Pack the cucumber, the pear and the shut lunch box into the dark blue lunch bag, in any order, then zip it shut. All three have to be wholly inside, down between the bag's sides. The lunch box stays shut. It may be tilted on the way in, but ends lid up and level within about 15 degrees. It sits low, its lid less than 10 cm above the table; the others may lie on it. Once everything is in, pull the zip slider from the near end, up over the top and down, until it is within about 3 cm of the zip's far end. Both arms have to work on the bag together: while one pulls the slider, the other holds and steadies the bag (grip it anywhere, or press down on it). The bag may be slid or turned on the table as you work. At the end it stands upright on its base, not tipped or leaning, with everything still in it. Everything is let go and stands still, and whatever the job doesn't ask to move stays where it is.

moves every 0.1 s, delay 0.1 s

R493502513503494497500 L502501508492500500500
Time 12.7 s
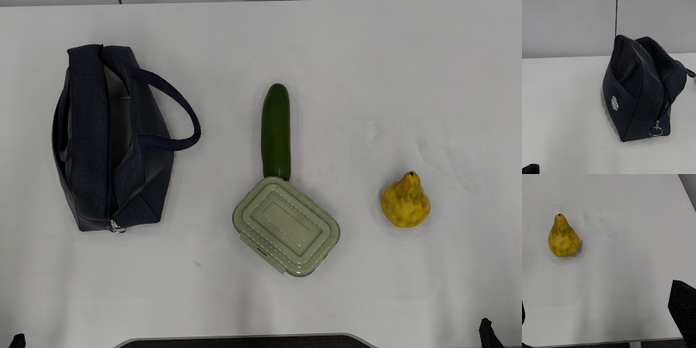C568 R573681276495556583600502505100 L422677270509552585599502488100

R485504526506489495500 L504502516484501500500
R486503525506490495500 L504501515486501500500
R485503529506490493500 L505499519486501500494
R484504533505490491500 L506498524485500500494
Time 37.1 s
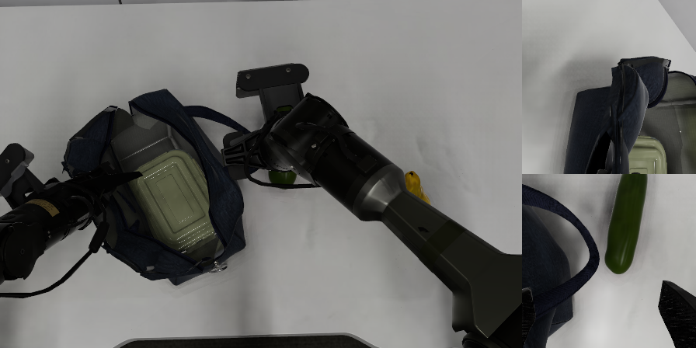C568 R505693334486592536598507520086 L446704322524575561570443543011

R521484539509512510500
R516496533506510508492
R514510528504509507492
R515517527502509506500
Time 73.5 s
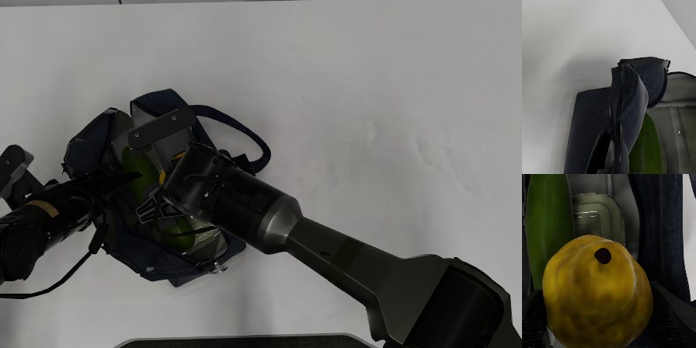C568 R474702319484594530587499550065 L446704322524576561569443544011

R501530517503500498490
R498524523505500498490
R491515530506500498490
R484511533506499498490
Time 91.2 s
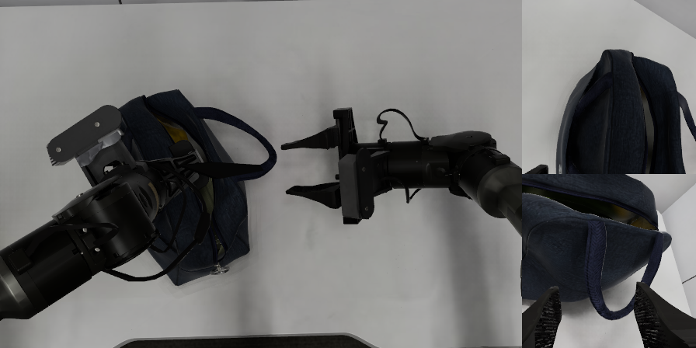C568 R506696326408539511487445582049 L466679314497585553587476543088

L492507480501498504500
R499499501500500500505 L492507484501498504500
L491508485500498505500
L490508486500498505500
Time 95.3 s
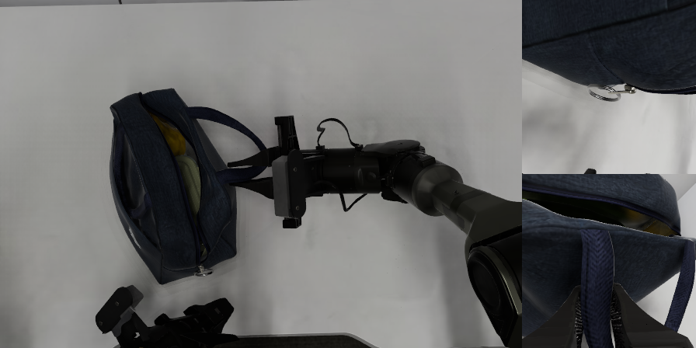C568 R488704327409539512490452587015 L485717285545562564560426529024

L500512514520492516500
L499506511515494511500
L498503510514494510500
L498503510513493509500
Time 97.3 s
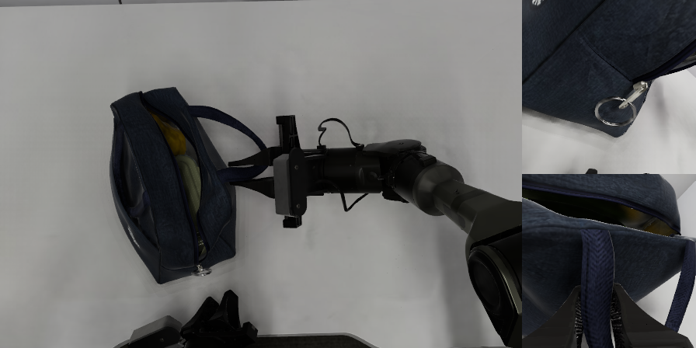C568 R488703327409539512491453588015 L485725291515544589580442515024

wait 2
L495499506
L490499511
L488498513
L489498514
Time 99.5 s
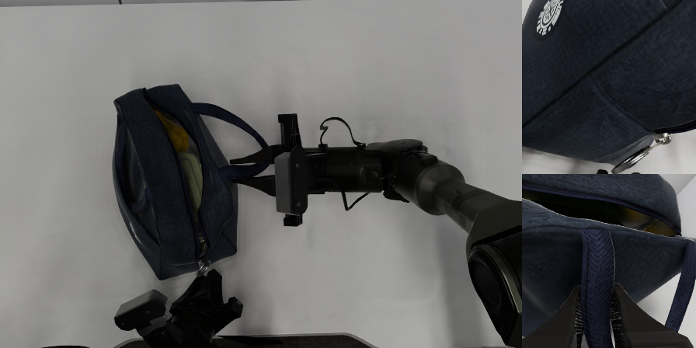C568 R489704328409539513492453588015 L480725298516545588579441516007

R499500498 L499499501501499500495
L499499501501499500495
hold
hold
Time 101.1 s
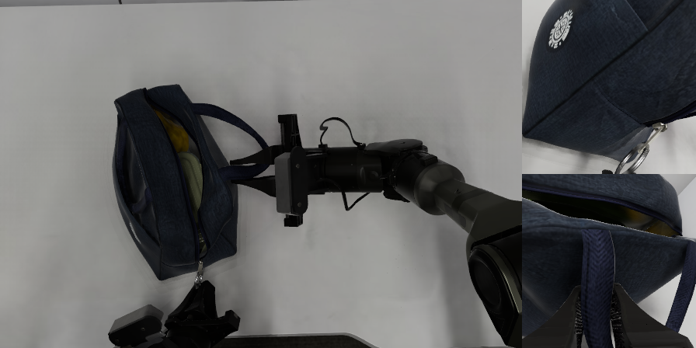C568 R489704327409539512492453588015 L479721293512543589581443517005

L507480488499502498500
L507479492498502498500
L506479494498503498500
L504480498498503498500
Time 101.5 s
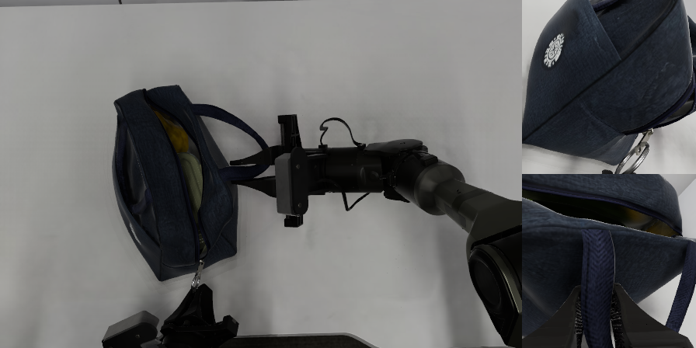C568 R489704327409539512492453588015 L479714291512543590581443516005

L502481501498502498500
L502488500498502498500
L503494499498502498500
L504499498498502498500
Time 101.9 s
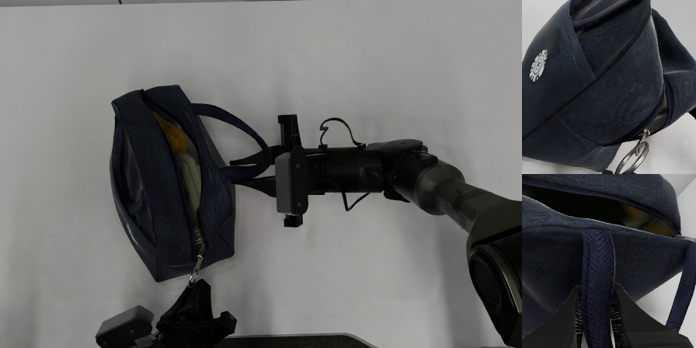C568 R489703327409539512492454588015 L479709291513543589580442516005

L504500498498502499500
L504501498498502499500
L504501498498502499500
L504501498
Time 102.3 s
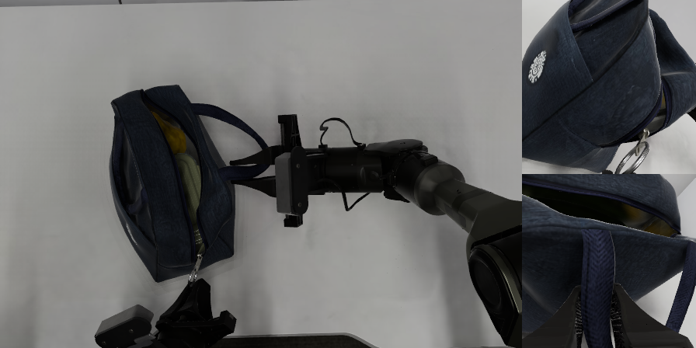C568 R489703327409539512492454588015 L479709291513543589580442516005

L503501498
L503501498
L502501499
hold
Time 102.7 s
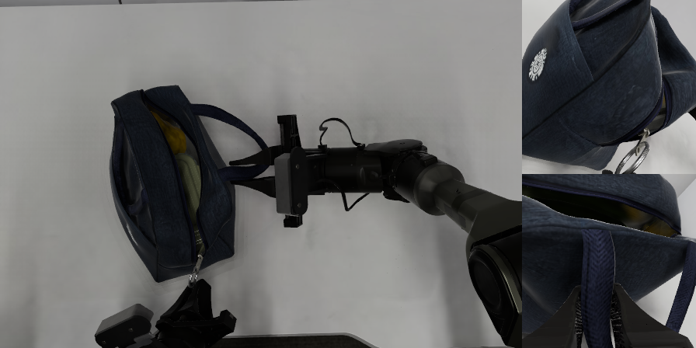C568 R489704327409539512491453588015 L479709291514544589580442516005

hold
hold
hold
hold
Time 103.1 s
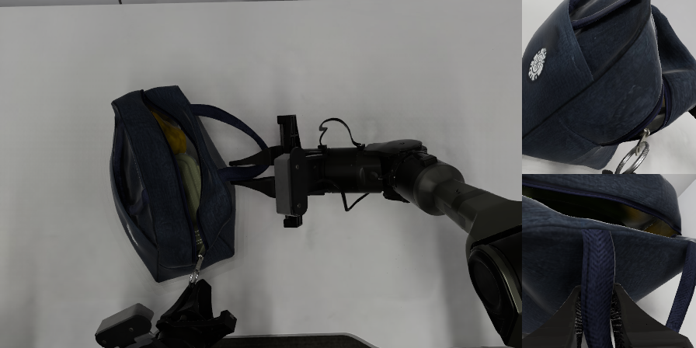C568 R489704327409539512491453588015 L479709291514544589580442516005

L503490504500498494490
L504480508499496489496
L506472512499494485497
L507468515500493483497
L506467518501492484497
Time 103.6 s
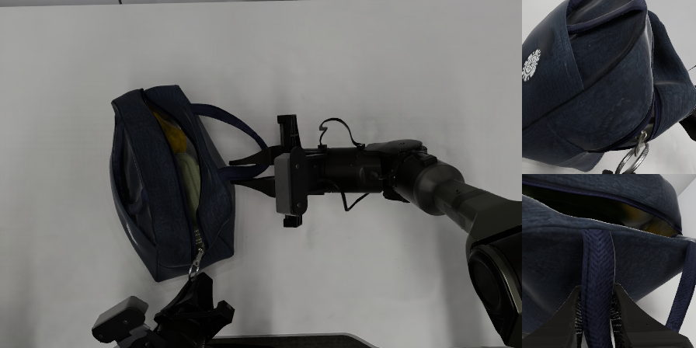C568 R489703327409539512492454588015 L480704294516545588572434521005

L507466521502491484497
L507465523503490485497
L508463524504490485497
R500502498 L508468517505493488497
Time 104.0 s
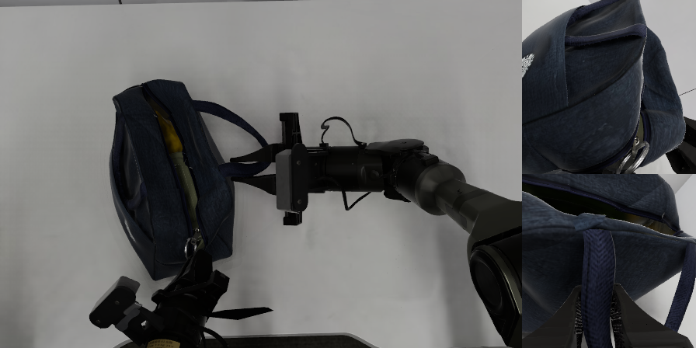C568 R489702328408538514495455589015 L480698299512545589560426529004

R499503497502498499500 L507473512505496492497
R499504495502497498500 L505477508506498494497
R499504495502497498500 L505478507506499495497
R499504495 L505478508506499495497
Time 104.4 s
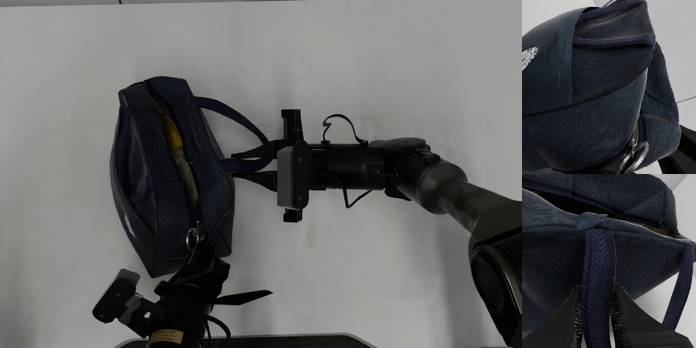C568 R489702329408537515495454589015 L480697300511545589557424531004

R499504495 L505478507506499496497
R499504496 L505480506506499497497
R499504496 L505483505506500498497
R499505496 L503487503505500499497
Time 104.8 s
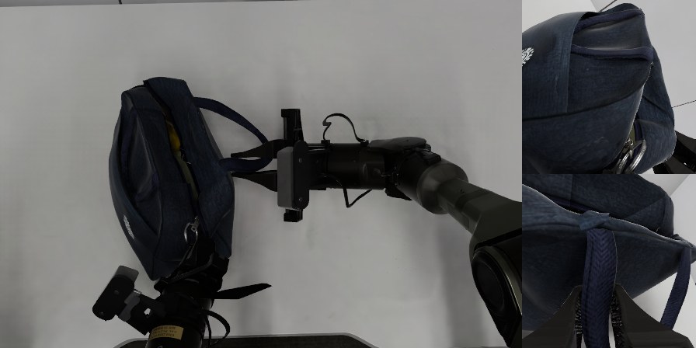C568 R489701329408537515495453588016 L480695302511543590554422531004

R499506496 L503490502503501499497
R499506496 L502493501
R499507496 L502495501
R500508496 L502497501
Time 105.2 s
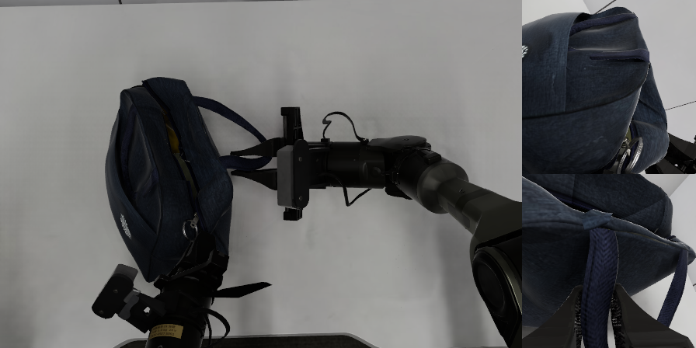C568 R489701329408537515495452588016 L481693302511541591553421529004

R500508495 L502498500
R499508495
R499508495
R499508494
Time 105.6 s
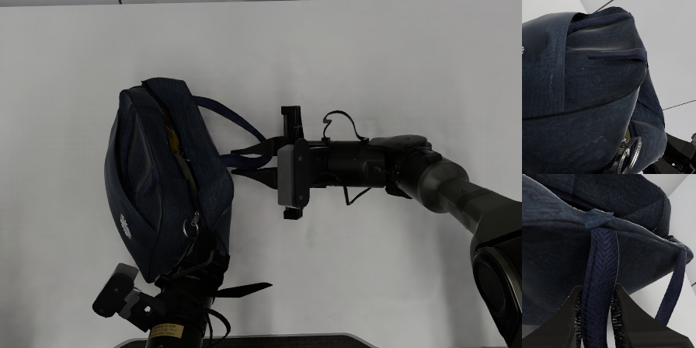C568 R489700330408537515495452588016 L481692302511540591554421529003

R499508494
R499508494
R499508494 L500504500498507497498
R499508494 L501507501496513493498
R499509494 L501512501493518491498
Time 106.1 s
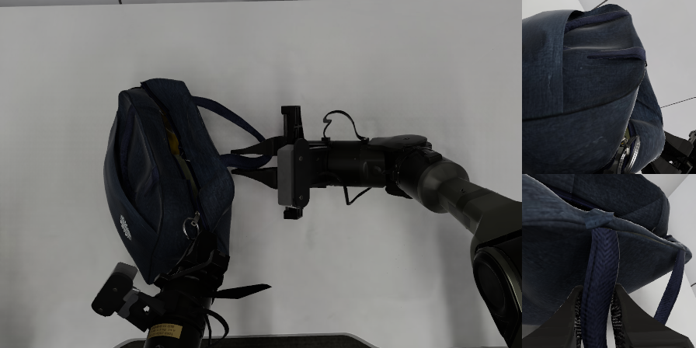C568 R489700330408536515495452587016 L481691302518540590553419525003

R499509494 L501516501489519490498
R498509493497499499500 L498519501486518491499
R497508492496499499500 L496521502484516493499
R497508492495499500500 L492521504483512496499
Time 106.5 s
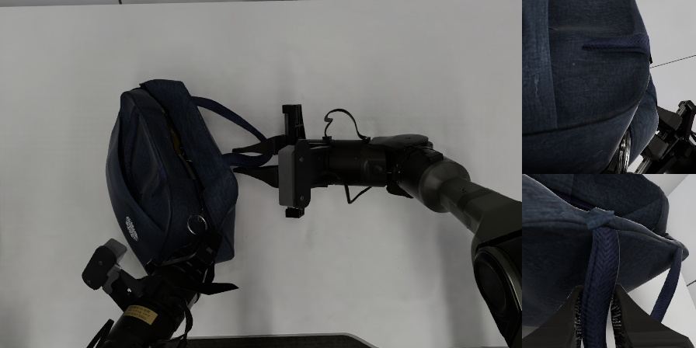C568 R489701330409537516494448585016 L484692303545543578548415520002

R498508492494500500500 L489521506482509498499
R498506492493500500500 L487518508482507501499
R497505492493500501500 L486515511482505503499
R497502493494499502500 L486511513482503507499
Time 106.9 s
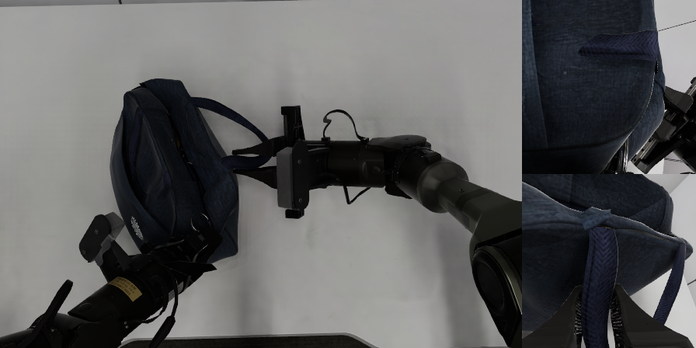C568 R490702330409539516493449586015 L483695304556554563552418523002

R497500494495499502500 L487508515484503509499
R498499495496500502500 L488505516486503512500
R498497496497500502500 L490503515487503514500
R499498497 L491504513491500511500
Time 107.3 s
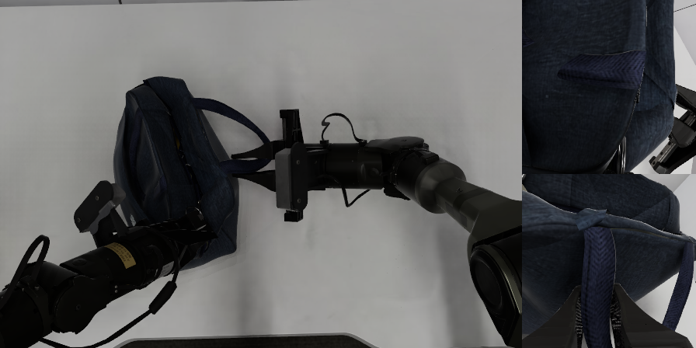C568 R489703329409539515494453588015 L480696306552571547568432527002

R499497497 L491504514492498511500
R499497498 L493503514493498511500
R499497499 L496502512493498509500
R499497500 L496502512494499512500
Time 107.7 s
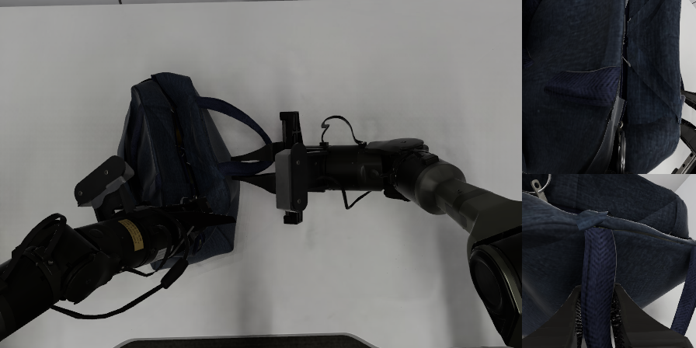C568 R489703328409539514494454589015 L478696309541581543580446525002

R500497501 L497502511494499514500
R500498502 L499502507494498510500
R500499502 L501502503495496503500
R501499503 L503503500495495498500
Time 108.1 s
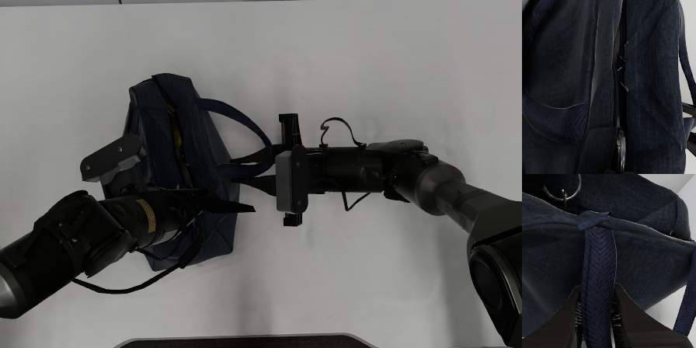C568 R489703327408538513493454589015 L476696312531586541587458524002

R501500503 L504503498495495496500
R501500503 L505503498495495496500
R501500503 L505503498495495496500
R501500503 L504502498495496496500
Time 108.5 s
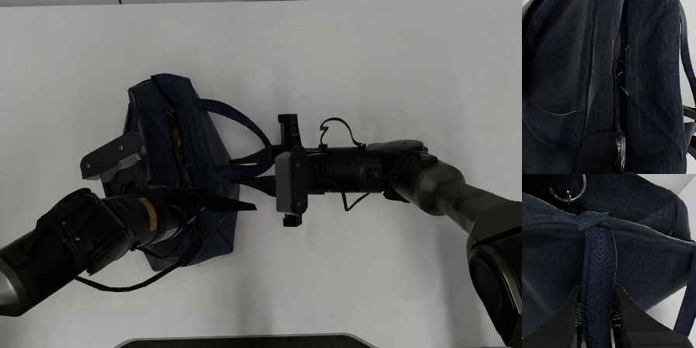C568 R489703327409538513493454588015 L476696313530586541587457525002

R501499503 L503502497496497497500
R501498503 L502502497497498498500
R501498503 L501502498
R501498503 L501501498
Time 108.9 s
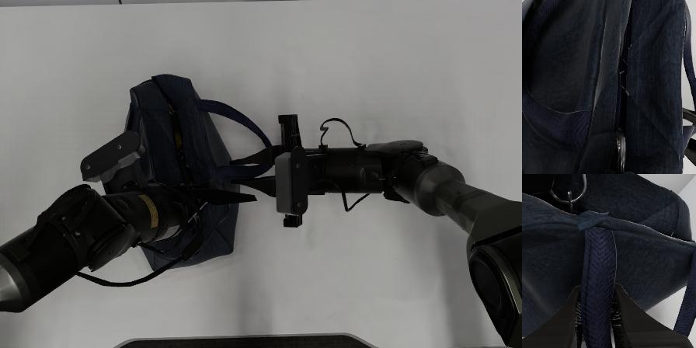C568 R489703327409539513493454588015 L477696313531586540585456529002

R501498503 L500501498
R500498503
R500498502
R500498502 L498502510499500501500
R500499502 L496504521499500503500
R500498502 L495505530499501503500
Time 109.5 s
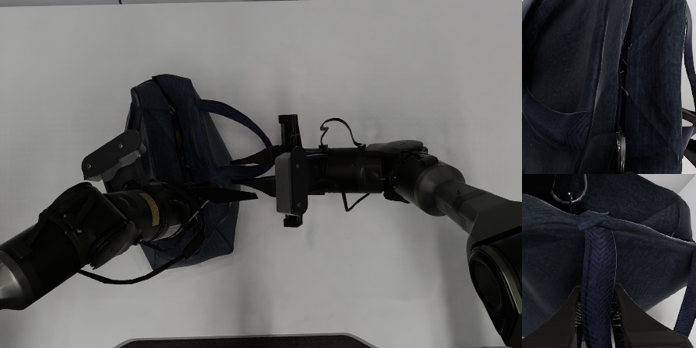C568 R489704328409540514493453588015 L477696315531587538585457531002

R499498500 L493506535500501504500
R498498496 L490506538501501504500
R496499492500497501500 L488507540501501505500
R495499490501495501500 L485508541500501506500
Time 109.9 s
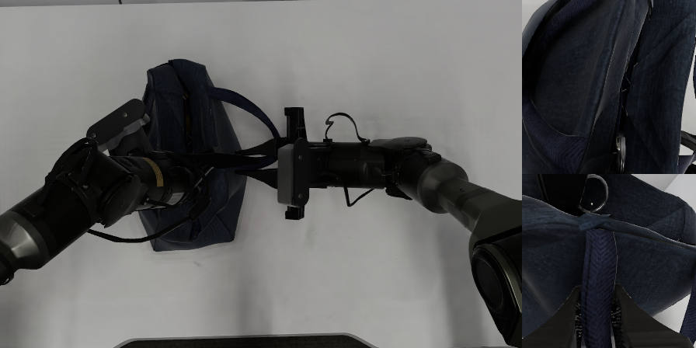C568 R490703330409539517497454589016 L476696326530587539585457531002

R496500491501496500500 L485508538499501506500
R498500496 L487508532497502505500
L490508529496502503500
L491507526495502501500
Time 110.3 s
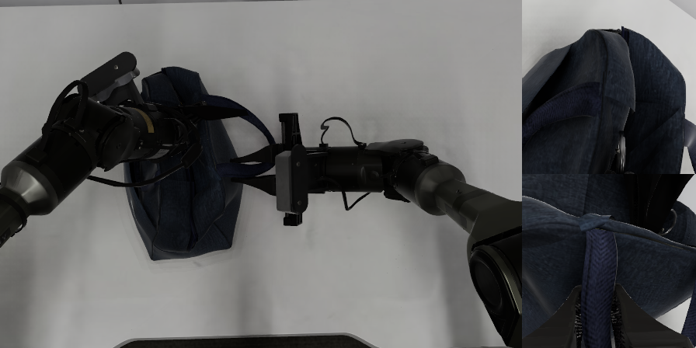C568 R489703328409539513494455589016 L472697340526589538587461530002

L490506528497501499500
L488506522
L485504523500499499500
R501501498 L482504525501499499500
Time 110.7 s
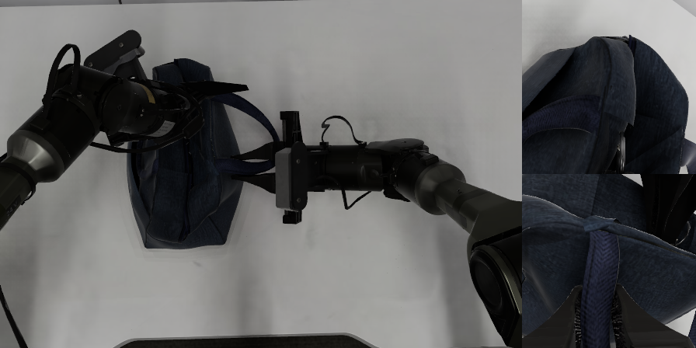C568 R489703329409538514495455589016 L473696344530589535586459530002

R500501498 L480503528501499499500
R501501497 L479503525502498500500
R501502496 L477502525504498501500
R501502496502497499500 L475502526505497501500
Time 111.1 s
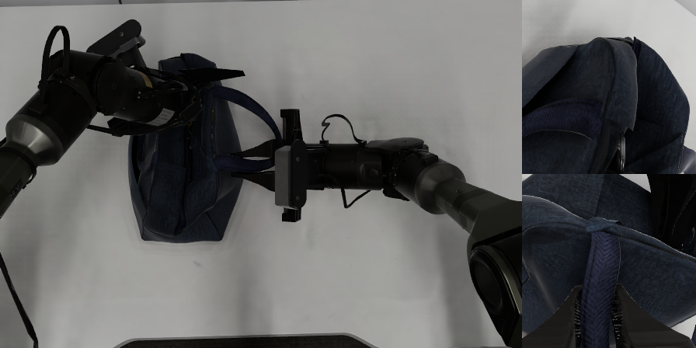C568 R489702329409538515496455589016 L474696346535589531585456529002

R501502496502497499500 L474502528505497501500
R501502495502497499500 L473501529506497501500
R501503495 L472502530506497501500
R501504494 L471502530506497502500
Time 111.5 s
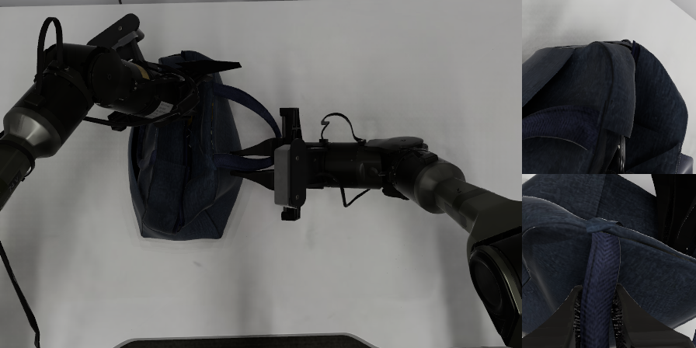C568 R489702330409538516496454589017 L474696348538588530584454529002

R501504494 L470501530507496502500
R502504494 L470502528507496503500
R502504494 L470502526507496504500
R502504494 L470502525507496504500
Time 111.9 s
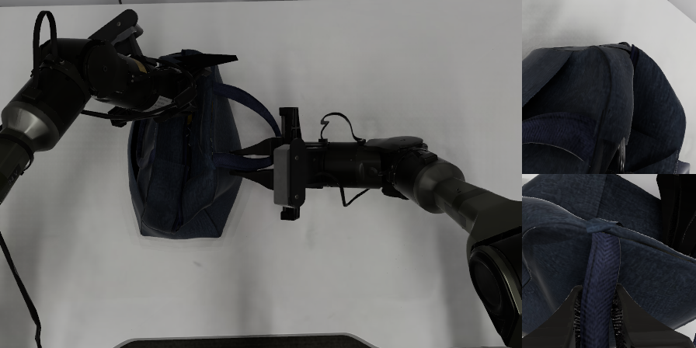C568 R488702330409538516496454589017 L474696349539587529583453529002

R502505494 L470502525507496504500
R502505494 L470502525507496504500
R502505494 L470502525507496504500
R502505494 L470503524507496504500
R503505494 L470503524507496505500
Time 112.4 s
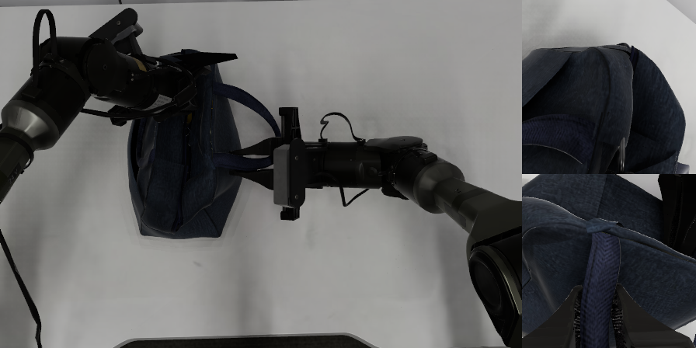C568 R488702330409538515496454588017 L474695350540587529583452529002

R503505494 L470503524507496505500
R503505494 L470503524507496504500
R503505494 L470503524507496504500
R503505494 L470503524507496505500
R503505494 L470503524507496505500
R503505494 L500500500500500500500
R503505494
R503505494 L497501502
R503505495 L495502503
R502505496 L495502503
R501504497 L495502503
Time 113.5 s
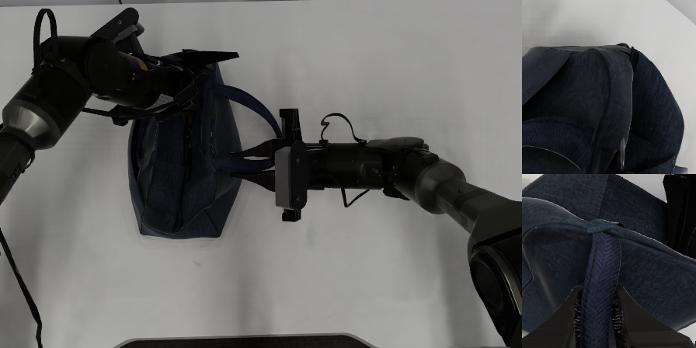C568 R489702329409538515495453588017 L475695350540587529583452530002

R501503498 L495502503
R500503498 L495502503
R500503498 L495502503
R500503498 L496502503
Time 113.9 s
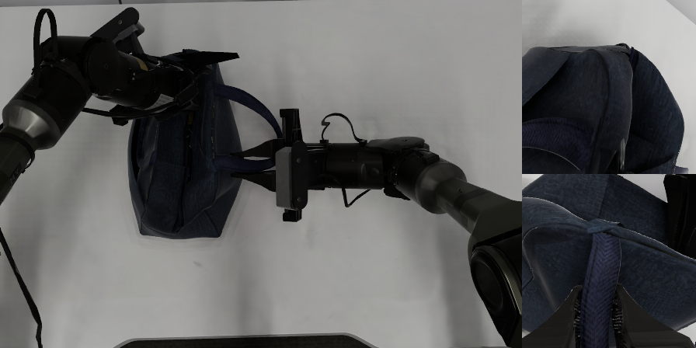C568 R489702329408538515495453588017 L475695350540587529583452529002

R500504498 L497502503503504507500
R500504498 L498502503505507512500
R500503498 L498503503507510517500
R500503498 L499503504508511519500
